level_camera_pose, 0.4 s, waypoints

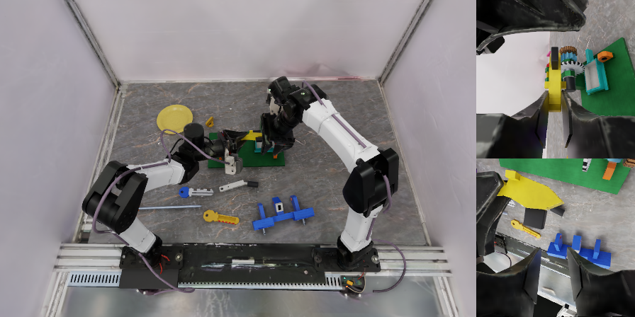R 71 778 456, -37 92 10, 93 35 13, 37. L -5 791 510, 94 17 29, -1 88 -48, 16. Camera 962, -3 88 48, 100 3 0
R518695364463592510593535513037 L499698378594517529499588452016

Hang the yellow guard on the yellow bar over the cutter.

R512697370439578513573549547037 L489704370596516522509559419000
